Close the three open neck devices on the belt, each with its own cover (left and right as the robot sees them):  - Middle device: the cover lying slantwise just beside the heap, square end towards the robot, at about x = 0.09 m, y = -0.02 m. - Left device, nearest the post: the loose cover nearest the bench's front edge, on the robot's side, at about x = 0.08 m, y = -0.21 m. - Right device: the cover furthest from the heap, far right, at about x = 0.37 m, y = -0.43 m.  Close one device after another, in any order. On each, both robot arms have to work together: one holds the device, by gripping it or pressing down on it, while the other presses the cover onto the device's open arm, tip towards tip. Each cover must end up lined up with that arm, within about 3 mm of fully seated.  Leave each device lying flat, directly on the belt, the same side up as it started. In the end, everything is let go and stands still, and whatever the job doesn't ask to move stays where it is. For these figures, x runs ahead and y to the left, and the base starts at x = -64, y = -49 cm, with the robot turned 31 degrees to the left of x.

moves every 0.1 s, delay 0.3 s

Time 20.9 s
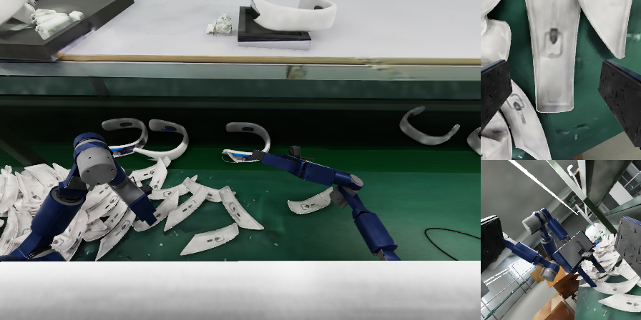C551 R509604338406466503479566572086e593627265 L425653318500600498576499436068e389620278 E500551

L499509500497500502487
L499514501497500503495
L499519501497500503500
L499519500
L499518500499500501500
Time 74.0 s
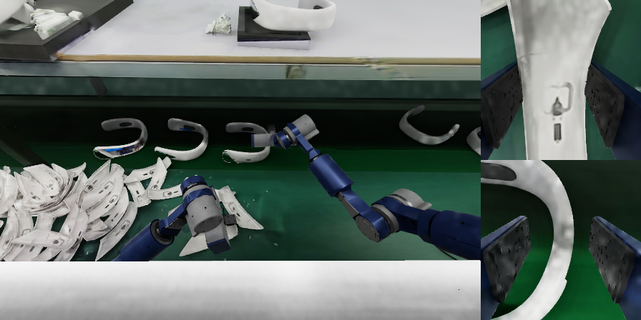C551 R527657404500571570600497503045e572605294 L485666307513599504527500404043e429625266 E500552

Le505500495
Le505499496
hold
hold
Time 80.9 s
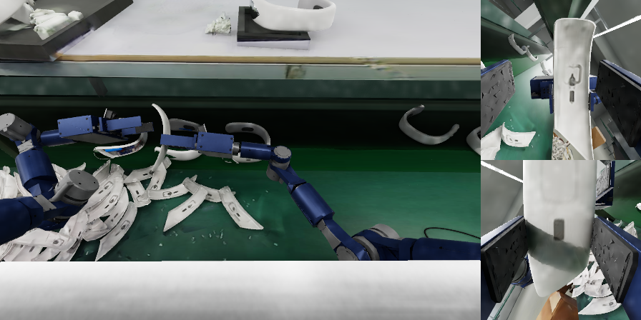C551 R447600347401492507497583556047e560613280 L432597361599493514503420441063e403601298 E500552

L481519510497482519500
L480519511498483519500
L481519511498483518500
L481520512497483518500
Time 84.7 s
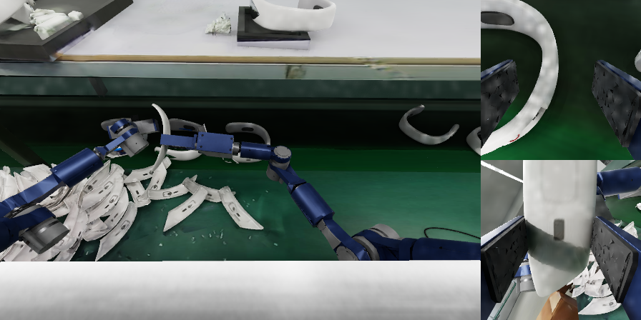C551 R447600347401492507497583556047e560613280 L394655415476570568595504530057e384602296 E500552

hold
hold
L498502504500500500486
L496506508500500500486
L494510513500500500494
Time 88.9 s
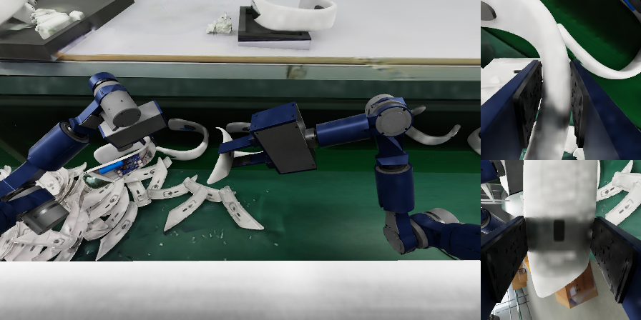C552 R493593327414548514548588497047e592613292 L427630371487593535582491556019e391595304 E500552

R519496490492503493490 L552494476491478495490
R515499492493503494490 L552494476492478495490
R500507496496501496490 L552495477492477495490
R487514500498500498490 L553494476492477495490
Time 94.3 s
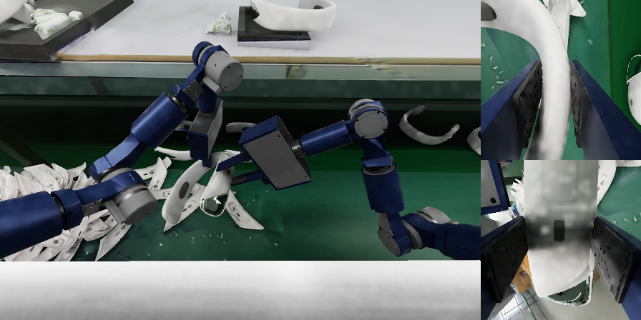C551 R489604322420559507556579477047e586613289 L474624348490599495518506598019e440580305 E500552

hold
hold
hold
R501501499
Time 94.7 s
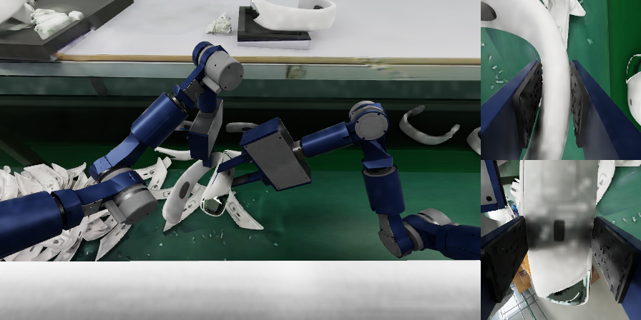C551 R489604322419559507556580478047e587613288 L474624348490599496518506598019e440580305 E500552

R502501499
hold
hold
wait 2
R498499500499499498490
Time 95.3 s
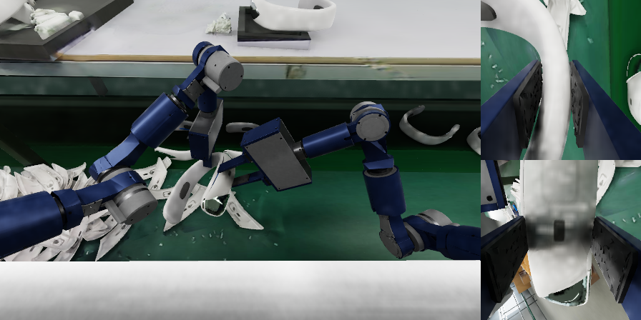C551 R489604322419559508556580478047e587613288 L474624348490599495517506598019e440580305 E500552

R495498501499499496490
R496498501500499497514
R499499501500499499514
R500499500500500500509
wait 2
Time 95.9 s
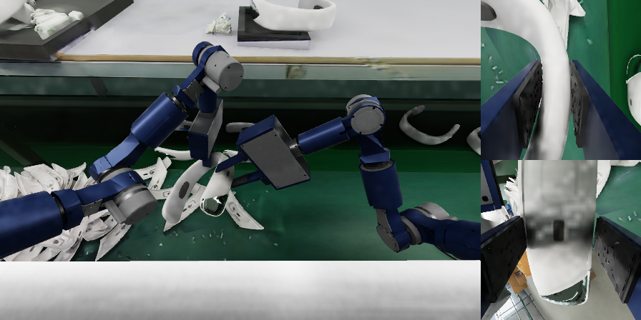C551 R489605322422562506560577477057e586611291 L474624348490599496518506598019e440580305 E500552

hold
R501498501
R502497500
R505494500500500500492
R508492501500500500492
R505494501501500500465
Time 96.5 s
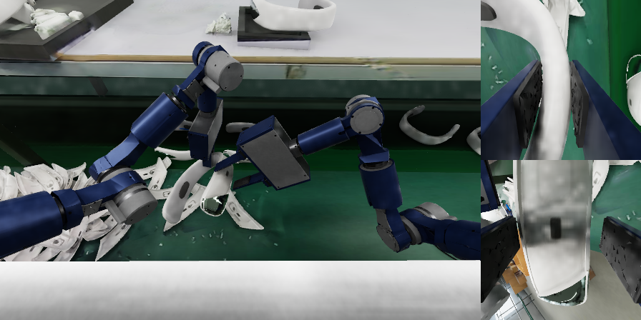C551 R489605322422563505560577477062e586611291 L474624348490599496517506598019e440580305 E500552

R502497500501500500467
R500500500500500500488
R498502500
R496503500
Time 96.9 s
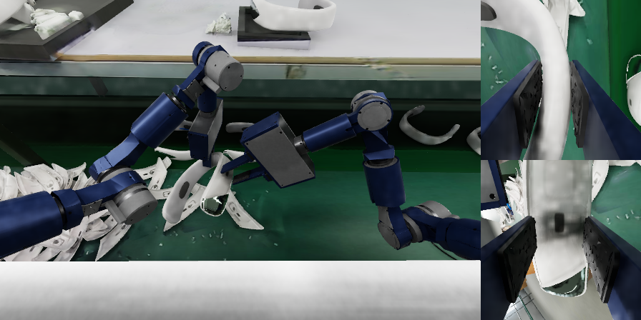C551 R491603322422562505560577477031e586610292 L474624348490599496517506598019e440580305 E500552

R495504499
R496504499
R496503500
R496501496
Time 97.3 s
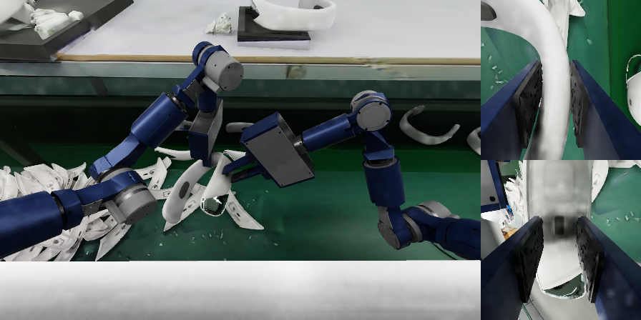C551 R490603322422563506560577478024e586610292 L474624348490599496517506598019e440580305 E500552

R497500491
R498499490
R498499489
R499500493
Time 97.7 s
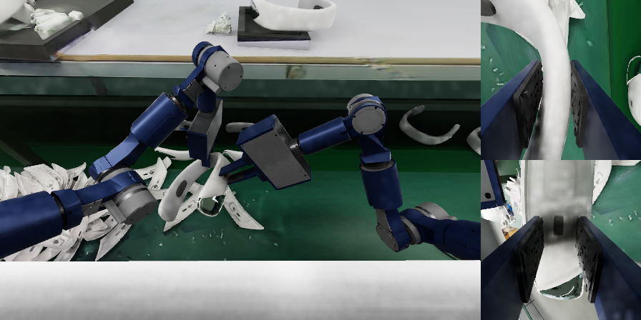C551 R489604322422562507559577477024e585611291 L473624348489599495519507598019e440580305 E500552

R500500498
R501500504
R502501508
R503501511
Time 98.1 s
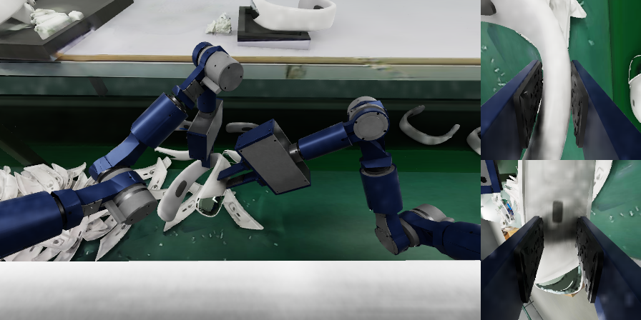C551 R488604319422562507560577478024e585612290 L473625348489599495519507598019e440580305 E500552

R503501512
R502501510
R501501509 L501500498
R501501507 L502500498
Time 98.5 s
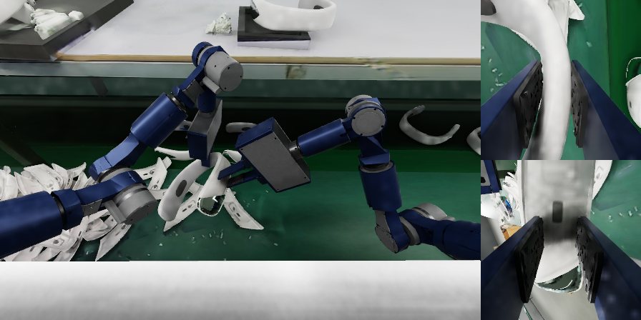C551 R488604320422562504560577479024e585611291 L473625349489599496517506598019e440580305 E500552

R501500504 L502499498
R501500503 L502499498
R500500503 L502499498
R500500502 L502499498
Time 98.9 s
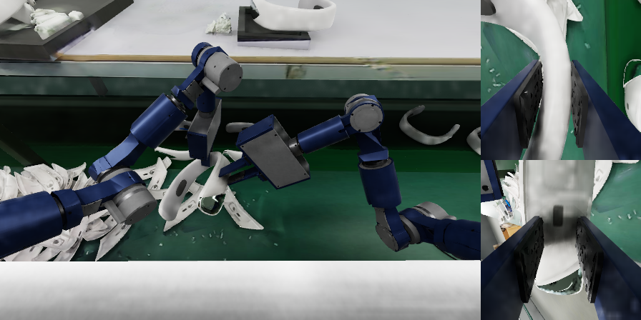C551 R489605322422562503560577479024e585611291 L472625349489599497516505599019e440580305 E500552

R501501502 L502500498
R501501503 L502500498
R500500503 L502499498
R511492502500501500540 L501499498
R522483501500501500540 L501500498
R532475499500501500520 L490502505502505502490
R538469496 L478504512504510504490
R534474498 L464507520506515505490
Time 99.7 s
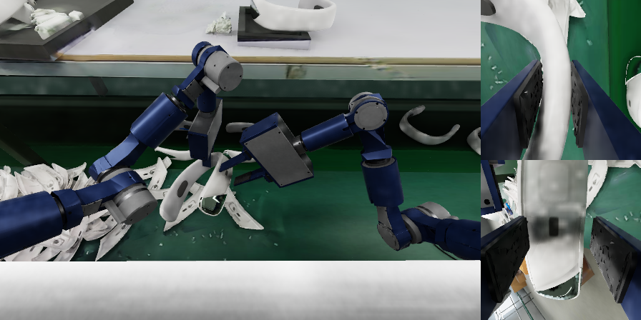C551 R492603323422562505560577477055e587610292 L473624348490599496517506598019e439581305 E500552

R527479499 L454509526508520506490
R514488500 L449510527509521507490
R503497501 L448510527509521508490
L448510527509521508490
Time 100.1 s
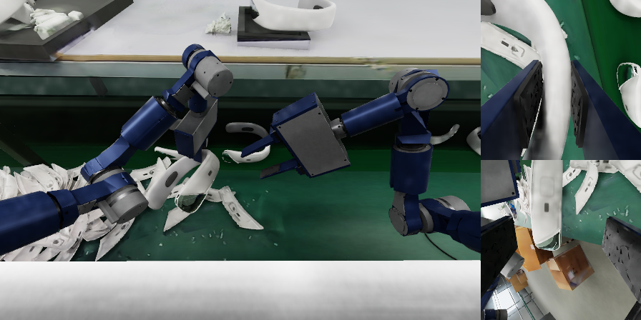C551 R506592322422562505560577477066e592606296 L464625355486599506536499593019e431584306 E500552

L448510528509521507490
L448510528509521507490
L448510527509521507490
L448510527509521507490
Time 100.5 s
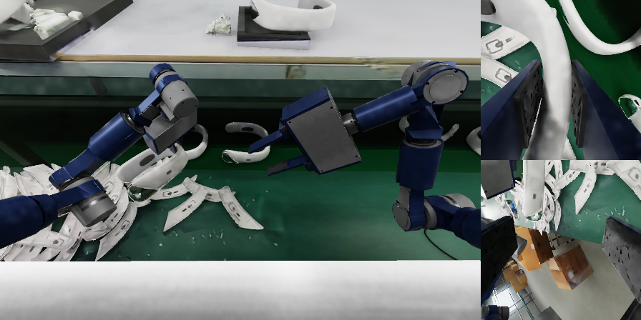C551 R509590322422562506560577477066e594604298 L442629367481595526566493575019e410591307 E500552

L448510527509521508490
L451512528508521507490
L454513530507520506490
L461517533506518506490
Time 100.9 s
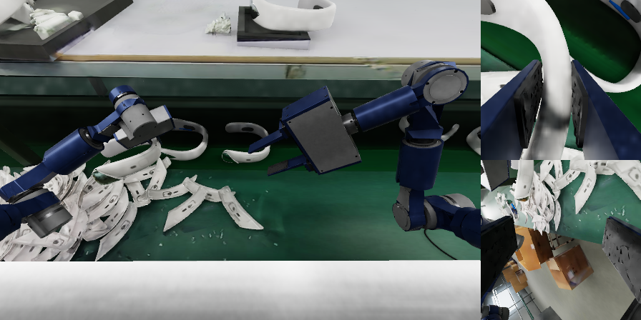C551 R509590322422562506560577477066e594604298 L421634379483588545587492548019e386595302 E500552

L468521535505517505490
L471522537504516504490
L472522538503516504490
L476522535503514503490
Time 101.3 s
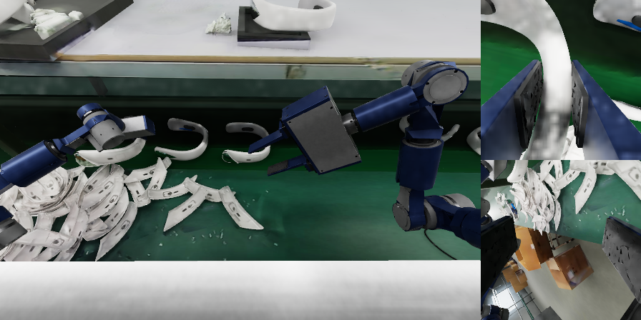C551 R509590322422562506560577477066e594604298 L404642392492582557598497518019e367594294 E500552

L478521531504512502490
L487522521506508501490
L495522513507503499490
L498522507506502499490
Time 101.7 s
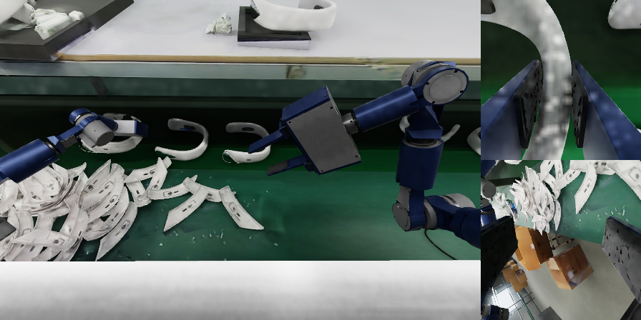C551 R509590322422562506560577477066e594604298 L393652408502578562600502495019e364592293 E500552

L500521504506501498490
L500516502504500499490
L500512501
L500505501
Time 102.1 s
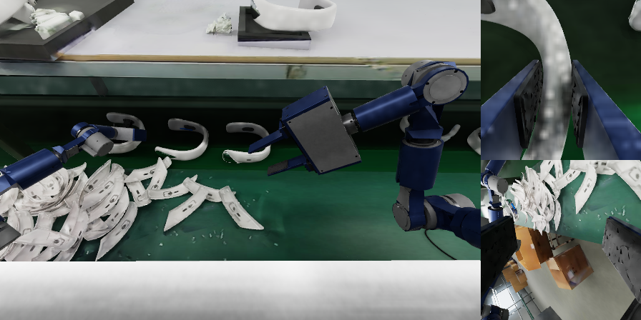C551 R509590322422562506560577477066e594604298 L390661414506572569599501490019e365595291 E500552

hold
hold
hold
L499499500501501500526
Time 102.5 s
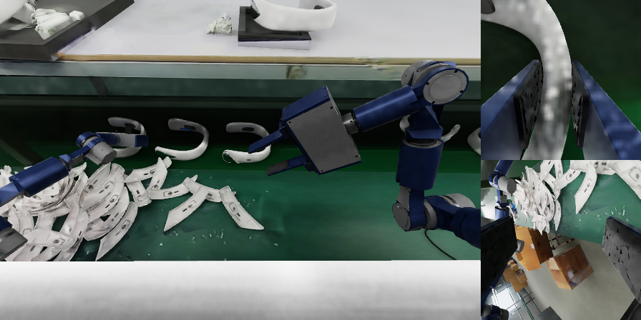C551 R509590322422562506560577477066e594604298 L389666414506571571600501491019e367599290 E500552

L500499500501501500526
L500500500500500500513
hold
hold
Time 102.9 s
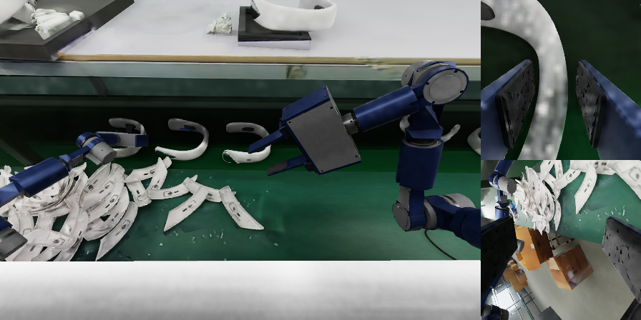C551 R509590322422562506560577477066e594604298 L390665414507570571599501490037e367599290 E500552

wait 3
L500497497
L499495495
L498490489
L498485484
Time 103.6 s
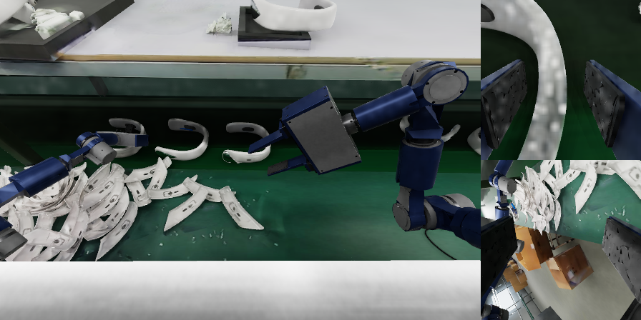C551 R509590322422562506560577477066e594604298 L390665414507570572599501489044e366599289 E500552

L496483481
L496482479
L496486484
L497490488
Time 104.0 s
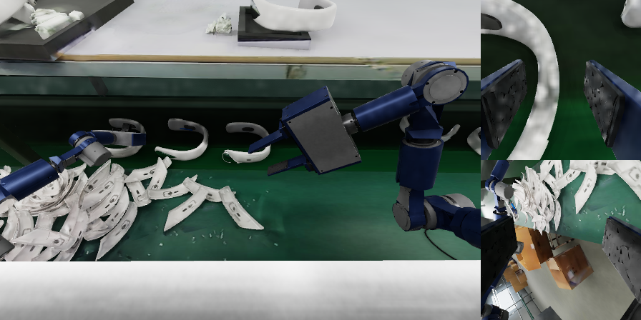C551 R509590322422562506560577477066e594604298 L390659410508569572599501489044e361598286 E500552

L499494494
hold
hold
hold
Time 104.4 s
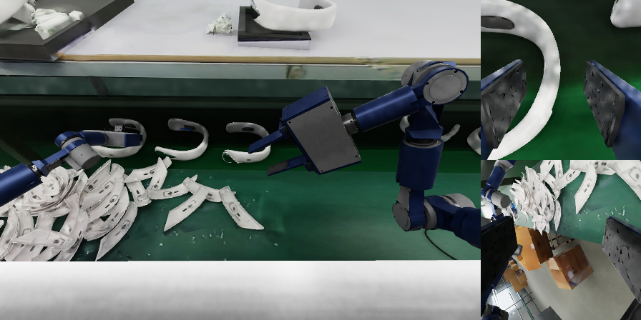C551 R509590322422562506560577477066e594604298 L390653404508569572599501489044e356597281 E500552

hold
hold
hold
hold
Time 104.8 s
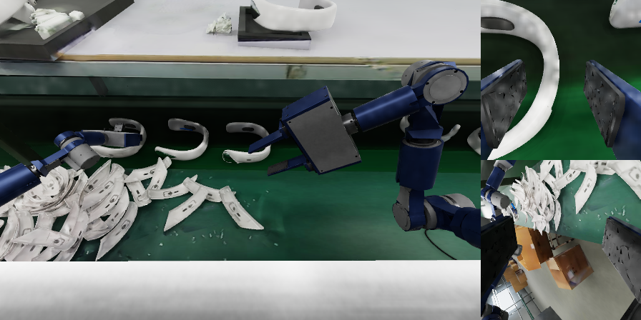C551 R509590322422562506560577477066e594604298 L390653403508569572599501489044e355597281 E500552

hold
hold
hold
hold
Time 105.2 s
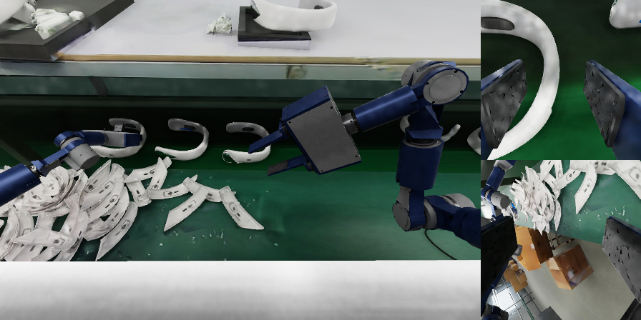C551 R509590322422562506560577477066e594604298 L390653403508569572599501489044e355597281 E500552

hold
hold
hold
hold
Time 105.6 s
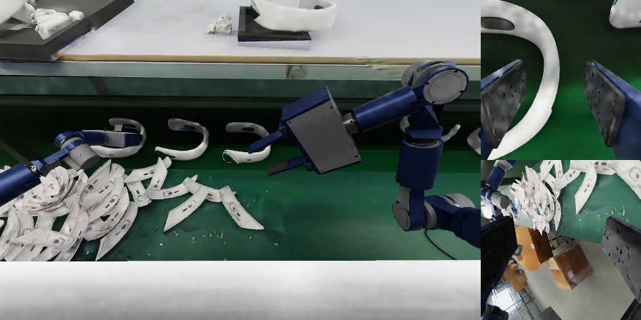C551 R509590322422562506560577477066e594604298 L390653403508569572599501489044e355597281 E500552

done
